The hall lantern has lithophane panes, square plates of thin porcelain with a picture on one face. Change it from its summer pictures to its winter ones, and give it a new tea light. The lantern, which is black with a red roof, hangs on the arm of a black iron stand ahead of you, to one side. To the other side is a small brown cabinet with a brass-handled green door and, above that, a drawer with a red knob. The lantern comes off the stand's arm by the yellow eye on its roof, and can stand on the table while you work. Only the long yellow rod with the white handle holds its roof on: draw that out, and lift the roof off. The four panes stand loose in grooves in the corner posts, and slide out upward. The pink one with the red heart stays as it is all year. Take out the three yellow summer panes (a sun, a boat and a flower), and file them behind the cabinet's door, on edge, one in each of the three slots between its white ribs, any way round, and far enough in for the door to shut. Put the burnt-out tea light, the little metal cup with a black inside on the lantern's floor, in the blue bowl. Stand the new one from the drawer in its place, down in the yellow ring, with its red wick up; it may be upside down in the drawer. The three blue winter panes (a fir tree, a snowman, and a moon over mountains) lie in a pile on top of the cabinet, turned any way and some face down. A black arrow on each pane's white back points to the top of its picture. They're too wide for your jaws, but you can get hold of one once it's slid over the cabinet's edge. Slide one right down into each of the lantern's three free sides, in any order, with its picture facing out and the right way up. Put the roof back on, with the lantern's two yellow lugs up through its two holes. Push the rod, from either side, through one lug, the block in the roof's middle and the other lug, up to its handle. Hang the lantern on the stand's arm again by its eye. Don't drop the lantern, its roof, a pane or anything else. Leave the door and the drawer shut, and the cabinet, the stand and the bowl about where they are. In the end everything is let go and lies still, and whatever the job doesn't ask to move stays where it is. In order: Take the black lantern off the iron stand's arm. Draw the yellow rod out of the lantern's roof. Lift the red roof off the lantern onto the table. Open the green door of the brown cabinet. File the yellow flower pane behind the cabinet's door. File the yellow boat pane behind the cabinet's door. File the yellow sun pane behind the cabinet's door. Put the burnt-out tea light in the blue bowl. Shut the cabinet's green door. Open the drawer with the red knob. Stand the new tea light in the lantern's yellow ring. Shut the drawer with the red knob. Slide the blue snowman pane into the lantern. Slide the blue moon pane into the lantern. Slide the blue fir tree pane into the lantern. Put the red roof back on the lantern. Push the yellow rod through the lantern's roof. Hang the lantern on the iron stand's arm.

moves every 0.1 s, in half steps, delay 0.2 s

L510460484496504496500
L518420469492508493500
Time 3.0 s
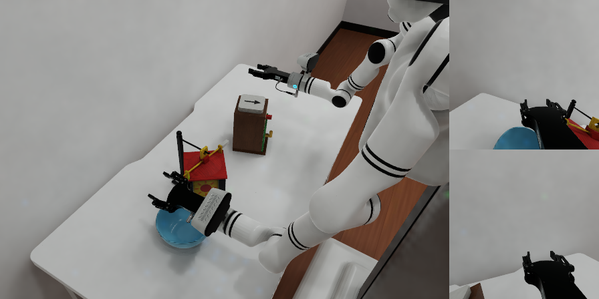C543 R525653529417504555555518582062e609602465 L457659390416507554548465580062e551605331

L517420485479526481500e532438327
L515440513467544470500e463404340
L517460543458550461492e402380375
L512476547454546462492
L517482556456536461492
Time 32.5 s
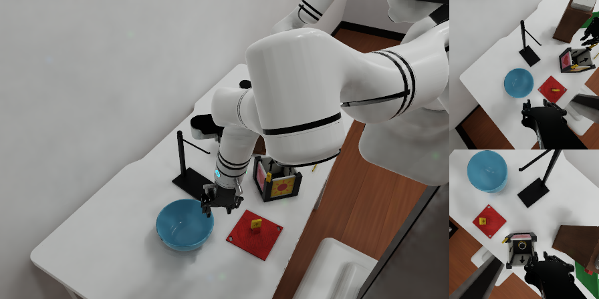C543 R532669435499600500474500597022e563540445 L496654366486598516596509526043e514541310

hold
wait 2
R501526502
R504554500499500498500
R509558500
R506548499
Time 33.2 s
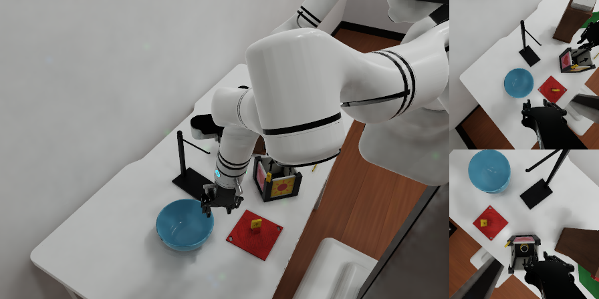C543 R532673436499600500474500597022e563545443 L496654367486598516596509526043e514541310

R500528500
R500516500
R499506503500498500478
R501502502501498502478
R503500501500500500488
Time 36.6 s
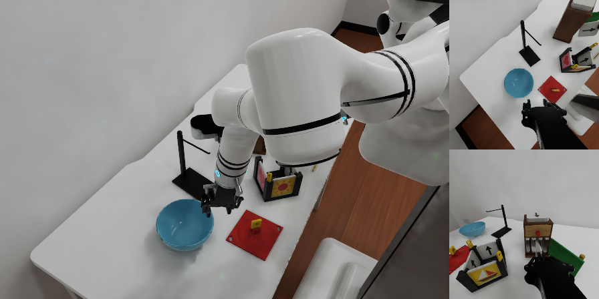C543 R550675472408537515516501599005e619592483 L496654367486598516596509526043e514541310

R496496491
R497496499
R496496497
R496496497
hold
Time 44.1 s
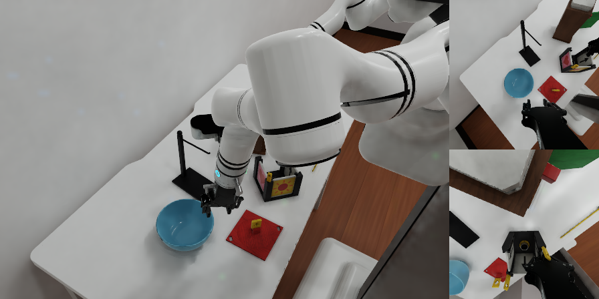C543 R550679432508595470597500526005e584573479 L496654367486598516596509526043e514541310

R496420506
R496412504
R496414506
R502406513506496504496
R508398521511492508496
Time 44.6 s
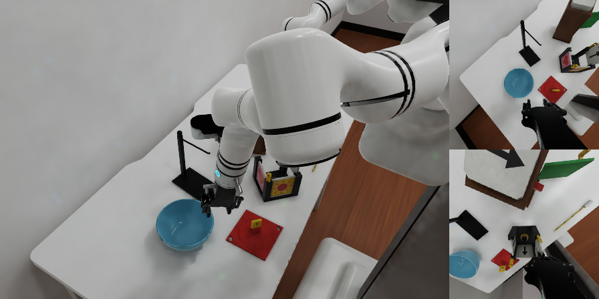C543 R550658432508595471597500526005e585562486 L496654367486598516596509526043e514541310

R528436547526470521496
R544480574542454530496
R533532575544448539496
R507562564539448543496
R495584549536454545496
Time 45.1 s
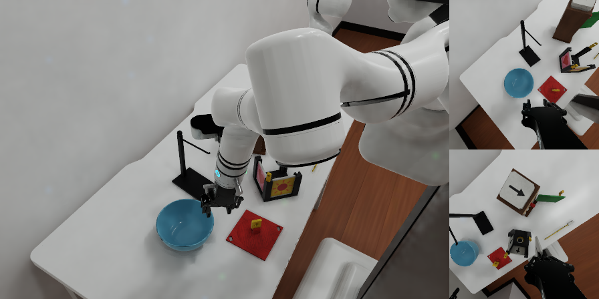C543 R555651445492600496585509552005e588554490 L496654367486598516596509526043e514541310

R487590538535456547496
R489580528534458550496
R495568521536462554496
R503552514536462558496e588626470
R512540510536460558496
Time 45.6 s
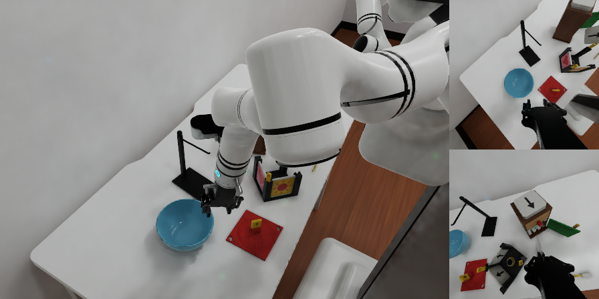C543 R552671459445582519551515584005e600576488 L496654367486598516596509526043e514541310

R521528505538460557496
R525520505537464555496
R506522508531476554497
R490530512528484551497
R487518502518490531497
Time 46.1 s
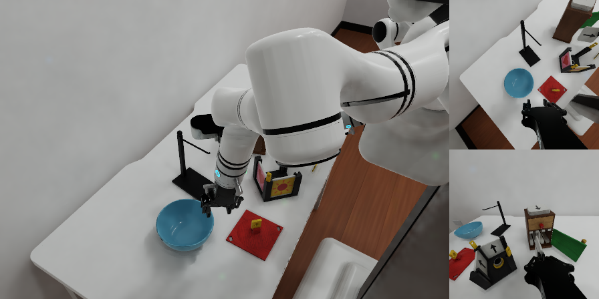C543 R555677464412544517522505598005e617596477 L496654367486598516596509526043e514541310

R493508495510494515497e527530437
R497502490
R499500494
hold
hold
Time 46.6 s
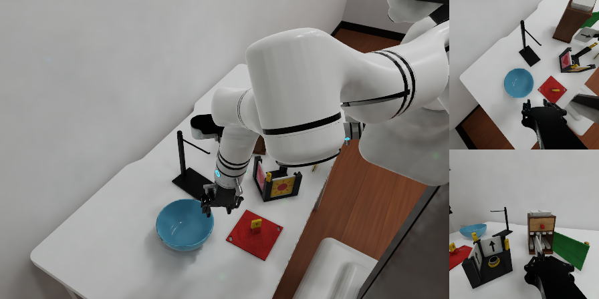C543 R554680464406530516517500599005e624606463 L496654367486598516596509526043e514541310

R485504501
R468508503499500503496
R462506504
R464504504
R467502505501500502496
R468500507
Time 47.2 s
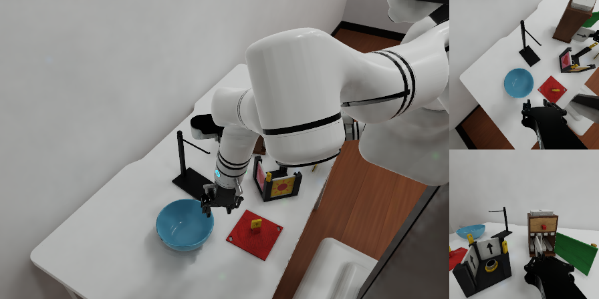C543 R548681465406529516517501599005e623606461 L496654367486598516596509526043e514541310

R467498505
R464498504
R460498504
R455498504
R452498506
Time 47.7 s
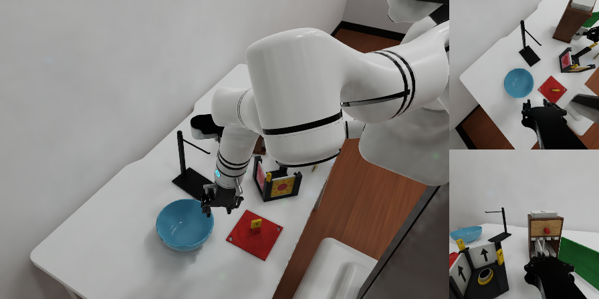C543 R539681466406529517517500598005e618606460 L496654367486598516596509526043e514541310

R452498506
R453500508
R453500510
R471500505502500499514
R489500501502500499512
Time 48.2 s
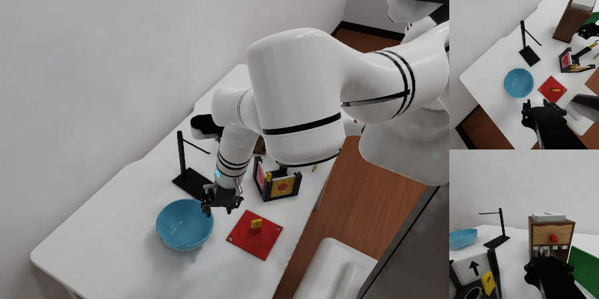C543 R527681469406529516517500599005e613606459 L496654367486598516596509526043e514541310

R498500501500500500510
hold
hold
hold
hold
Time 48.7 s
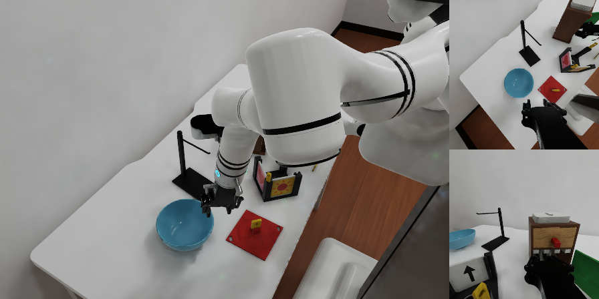C543 R527681469406529517517500598015e612605461 L496654367486598516596509526043e514541310

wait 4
R527494500
R554488500502500499500
R560466490504504487500
R552446479506506472500
R522426458504504453500e439406615
R507442470501504462500e450426579
R495432449500500451500e425412560
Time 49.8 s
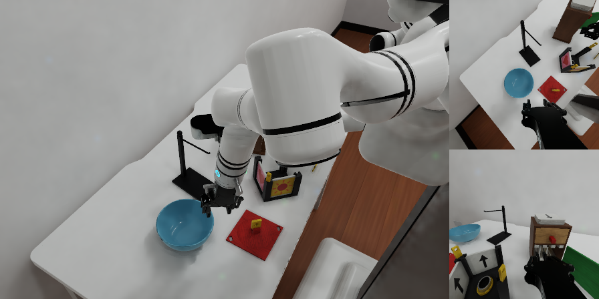C543 R537675464411541520519493598016e607596473 L496654367486598516596509526043e514541310

R495446431497494441500
R493462419495490436500
R498484403494484434500
R499492386493478436500
R503504376494474438500
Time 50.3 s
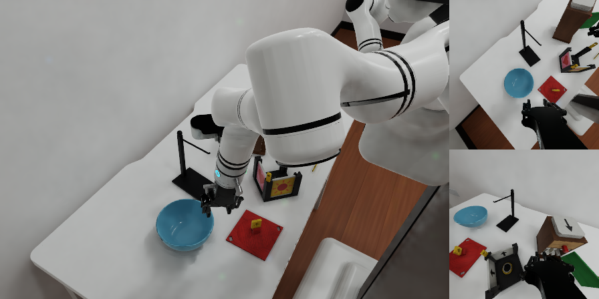C543 R537666446444582515507486599016e587576478 L496654367486598516596509526043e514541310

R504512373494472438500
R506514378492472439500
R505510390490474440505
R505506437494488465500
R508504476496502488500
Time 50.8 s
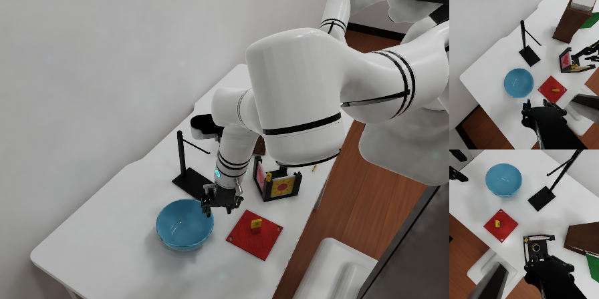C543 R538668417495600502473497596017e568562461 L496654367486598516596509526043e514541310

R507502501
hold
hold
hold
hold
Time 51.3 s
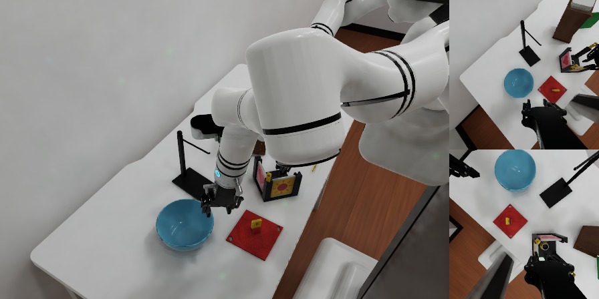C543 R539669414500600501474499597020e566564453 L496654367486598516596509526043e514541310

hold
R501526497
R502554495
R503558496
R501546497
R498528501
R498516501
R498506501500500500480
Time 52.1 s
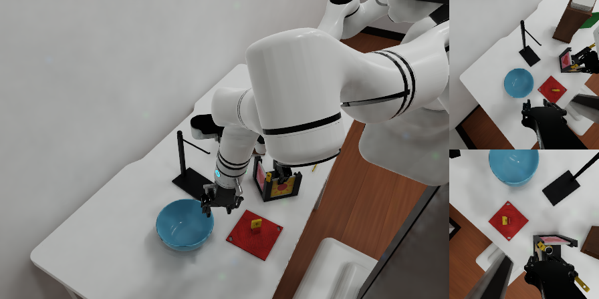C543 R539680414500600500474500597020e568570450 L496654367486598516596509526043e514541310

R498502501500500500480e496492496
R498500501500500500490e496492496
hold
hold
hold
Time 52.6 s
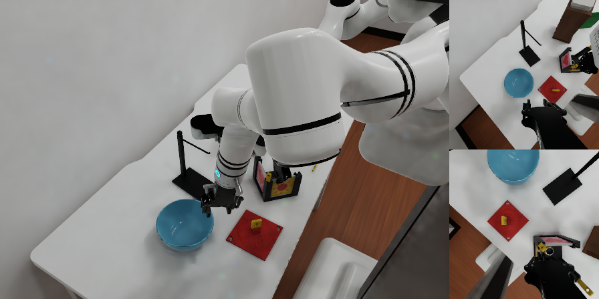C543 R539680414500600500474500597005e567568450 L496654367486598516596509526043e514541310

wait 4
R495482503
R494464505
R493436504501500502496
R495418503
R495408503
R498408505
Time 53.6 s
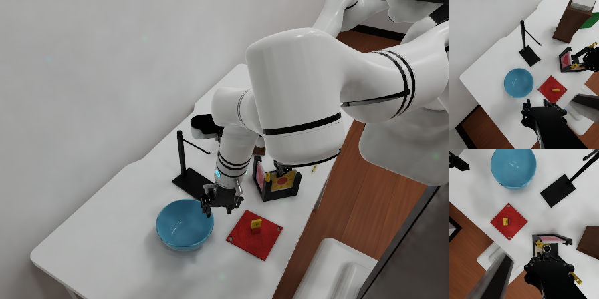C543 R538669414500600500474500597005e566562454 L496654367486598516596509526043e514541310

R502404521497502504496
R505402538494500505496
R512438586485498510496
R520476620475498517496
R527506643470506526496
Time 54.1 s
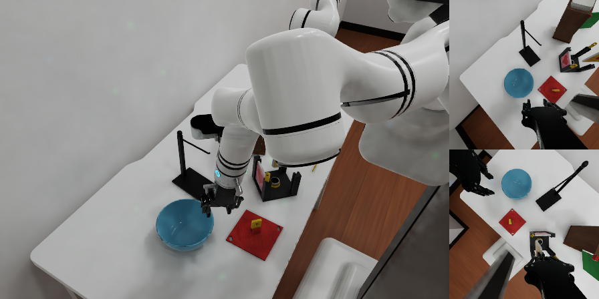C543 R539648420495600493471505596005e574550470 L496654367486598516596509526043e514541310

R528514636466508535496
R531534621466516544496
R531550607464526549496
R548578583472528552496
R546590571478538551496
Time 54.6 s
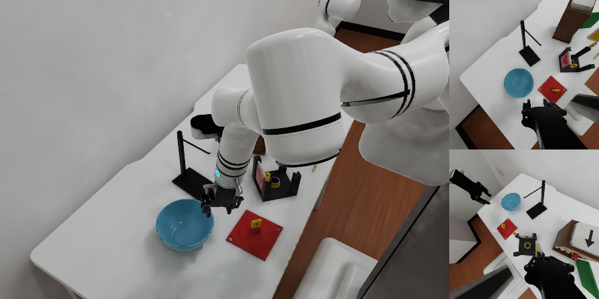C543 R544655451455583466470523593005e615557500 L496654367486598516596509526043e514541310

R540562531488524530496e562548485
R514538533502528535496e610590447
R503520523504524525496
R538550530502536521496
R508528552519544538496
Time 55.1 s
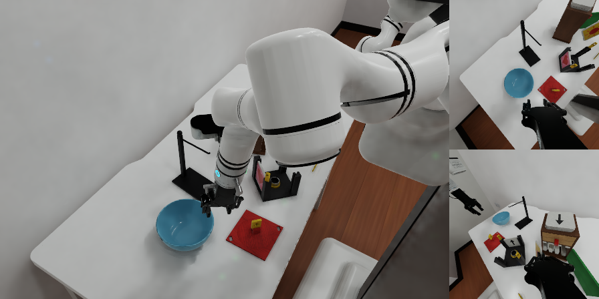C543 R551668461429566475485520597005e641574494 L496654367486598516596509526043e514541310

R513530563523552538496
R497528553518544540496
R489534546520532544496
R486518516512514528496
R485500492503502510496
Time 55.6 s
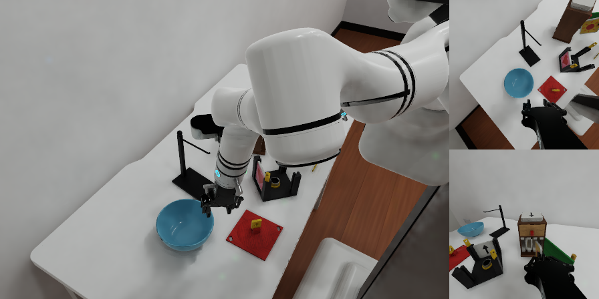C543 R552675478409537515517500599005e654593473 L496654367486598516596509526043e514541310

R490496494
hold
hold
hold
hold
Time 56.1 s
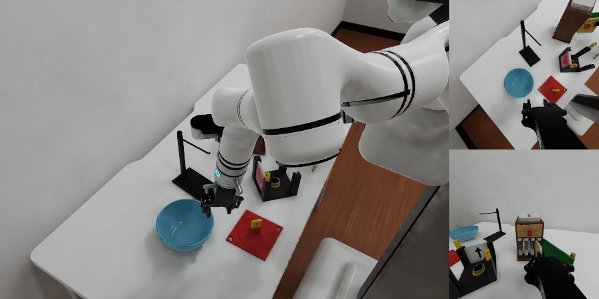C543 R550676477407533517517500598005e647600467 L496654367486598516596509526043e514541310

hold
R482500500499502503496
R467502501
R463506498499502503496
R470512499501504502496
R483520497
R494524496
R495528498
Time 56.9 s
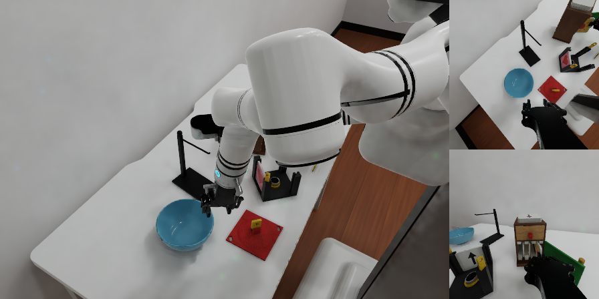C543 R543677478407530520521500598005e641603465 L496654367486598516596509526043e514541310

R490530498
R479528502498498492496
R468524503498498492496
R463518507499498494496
R463514507
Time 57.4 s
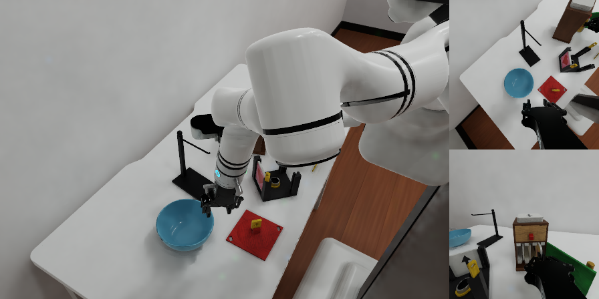C543 R537680479407530519520500598005e634605463 L496654367486598516596509526043e514541310

R479510504500500496514
R495508498501500497512
R502504499499500498510
hold
hold
